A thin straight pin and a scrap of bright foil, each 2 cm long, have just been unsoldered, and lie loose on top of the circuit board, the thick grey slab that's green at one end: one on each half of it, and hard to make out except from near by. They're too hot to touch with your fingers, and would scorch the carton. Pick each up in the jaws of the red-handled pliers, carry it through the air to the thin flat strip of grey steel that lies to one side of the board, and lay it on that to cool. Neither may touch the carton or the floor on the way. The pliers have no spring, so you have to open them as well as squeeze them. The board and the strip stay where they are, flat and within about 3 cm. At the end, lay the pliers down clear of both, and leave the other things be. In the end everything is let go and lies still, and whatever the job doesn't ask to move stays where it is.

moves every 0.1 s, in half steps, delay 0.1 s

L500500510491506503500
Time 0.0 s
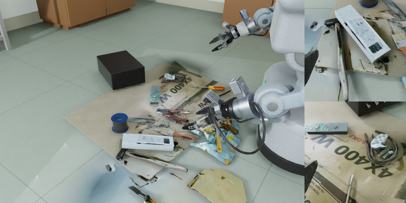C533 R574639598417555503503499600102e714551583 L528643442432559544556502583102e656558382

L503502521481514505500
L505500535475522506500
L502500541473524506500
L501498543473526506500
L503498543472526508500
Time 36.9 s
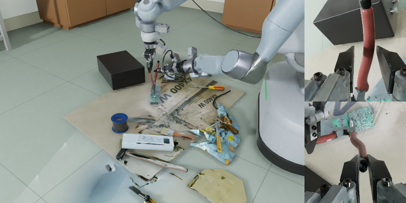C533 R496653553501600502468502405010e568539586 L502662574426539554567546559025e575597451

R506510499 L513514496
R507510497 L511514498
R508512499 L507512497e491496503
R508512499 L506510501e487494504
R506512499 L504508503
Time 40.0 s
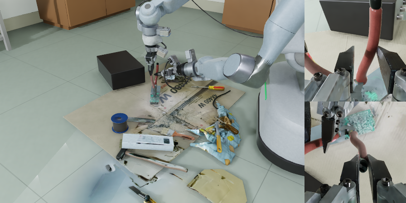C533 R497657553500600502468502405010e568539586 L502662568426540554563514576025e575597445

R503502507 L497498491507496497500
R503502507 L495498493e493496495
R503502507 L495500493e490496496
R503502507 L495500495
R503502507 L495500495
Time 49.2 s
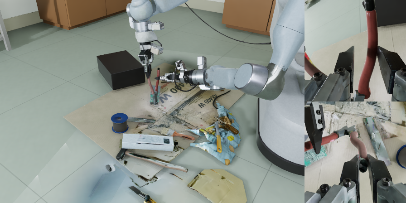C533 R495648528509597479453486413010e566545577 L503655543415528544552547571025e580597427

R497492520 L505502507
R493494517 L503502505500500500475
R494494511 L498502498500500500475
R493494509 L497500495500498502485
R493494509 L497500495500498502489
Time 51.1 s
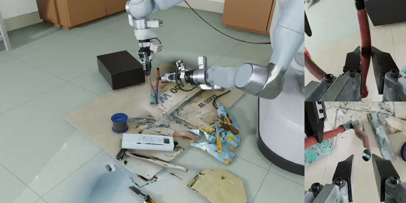C533 R494646532509598480452487413023e566544578 L503656543414528542551548572012e581598429

R506504491 L501494506
R505504493 L501494506
R503502494 L499496504
R500480502
R498458510
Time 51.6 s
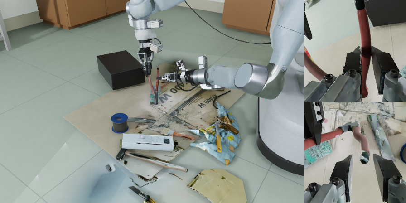C533 R494646531510597479452486413025e566543578 L504656544414528543551548572012e581598430

R497438530
R500434540
R499454530
R509464536 L504500499497500493490
R521468550e519462548 L511502498494498489490
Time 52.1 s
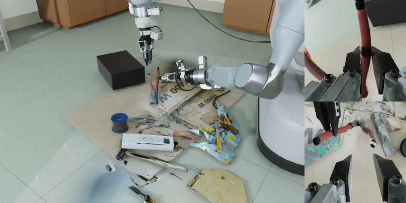C533 R495635538510597479452486413025e568537586 L504656544414529543551548571012e581598429

R514472551e516460541 L507498497497498491490
R516482553 L515506494493496481490
R524492554 L525518486487496468490
R518496551 L528512492487496466490
R511498532 L526512492489494468490
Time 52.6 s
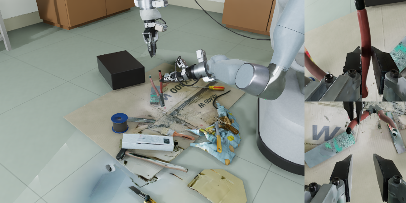C533 R500630550510597479452486414025e573532596 L508659542420548537558544568012e580597428

R504498511e499480506 L528516492487494466490
R501500508e496478501 L530520492487496466490e480494513
R499498508 L528520492487494468490e465490517
R501498504 L522518491487496470490
L523522496487496468490
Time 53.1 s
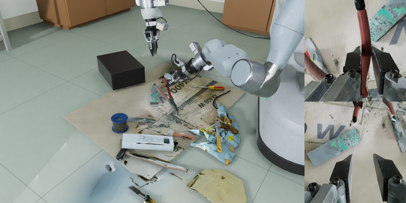C533 R501630552510597479452486413025e573529598 L516666539439575526567532567012e576596431

L518522491485498469490e390440527
L514524488482498471490e402440533
L510528485482496473490
Re496488497 L516534486484496471490
Re494486497 L523538485485496469490e433442542
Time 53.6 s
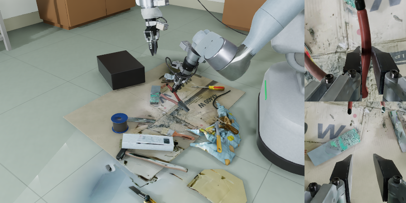C533 R501630553510597479452486413025e573529598 L524673538465593513572518567012e555584439

L519542481483496469490e433434550
L513542484482496471490
L511548481484496473490
L509548481487496478490e461442565
L503542480489498482490e468444562
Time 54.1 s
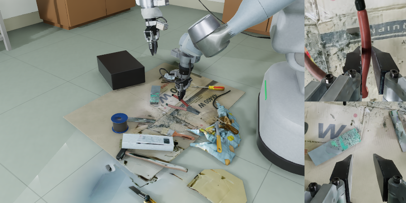C533 R501630553510597479452486413025e573527598 L534684536494600501573504568012e542571452

L491524482491500493490
L490520486
L503522492
L511524494e497488522
L511522492e494484523
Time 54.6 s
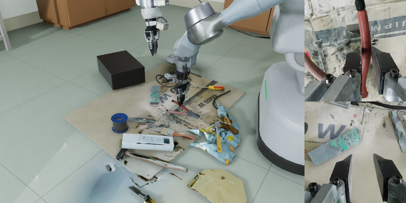C533 R501630553510597479452486413025e573527598 L534691534499600497573503568012e539565460

L497516491498500500490
L497514493
L503514496
L507518495e503498517
L507516497e501494518
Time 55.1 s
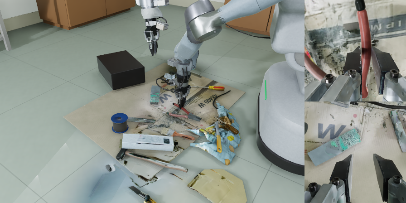C533 R501630553510597479452486413025e573527598 L535694533500600497573502568012e539563463

L497506495
L495504495
L495502495
L495502495
L495502495
L497502495
L497502495
L497502495
L497502495498500500515
L497502495498500500515
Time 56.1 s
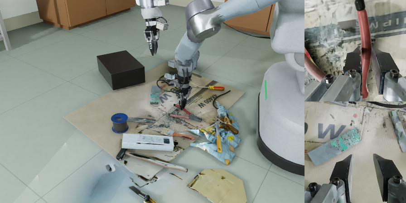C533 R501630553510597479452486413025e573527598 L536695533500600497573502568012e539562465

L498502498500500500513
L506500501
L506500501
L504500503
hold
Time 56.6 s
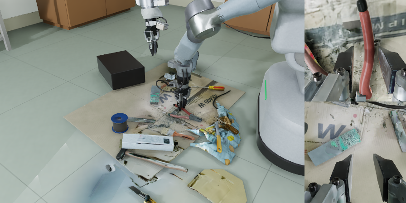C533 R501630553510597479452486413025e573527598 L535696532500600496573503568026e539562465

L502484502
L502470500
L498440502
L499420504
L499404508502500500534
L501398508502502500534
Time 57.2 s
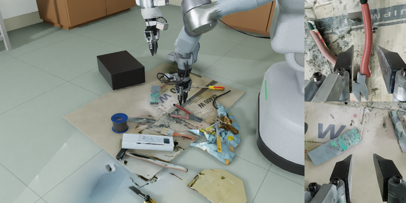C533 R501630553510597479452486413025e573527598 L535683532500600495573503569031e534556461

L499416508502502500540e474442488
L499436508502502500540e480450497
L498468500500502502538
L496490497500500502524
L500500498500500500510
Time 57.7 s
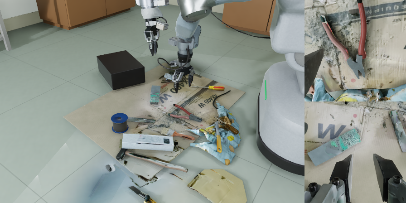C533 R501630553510597479452486413025e573527598 L535668533500600496573502568096e529546458

hold
hold
hold
hold
hold
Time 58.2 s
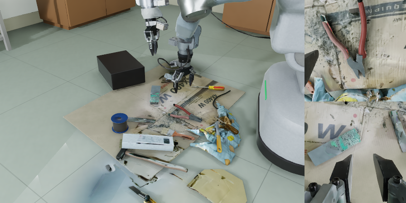C533 R501630553510597479452486413025e573527598 L535668533500600496573502568101e529546458

hold
hold
hold
hold
hold
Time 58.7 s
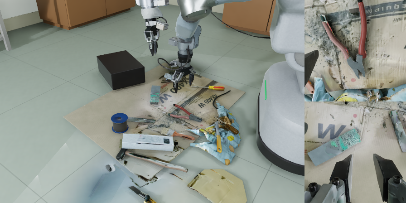C533 R501630553510597479452486413025e573527598 L535668533500600496573502568101e529546458

hold
hold
hold
hold
hold
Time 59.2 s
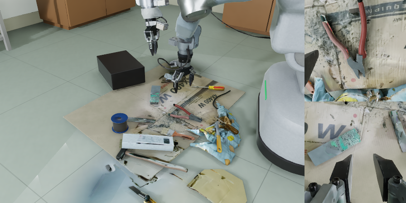C533 R501630553510597479452486413025e573527598 L535668533500600496573502568101e529546458

done
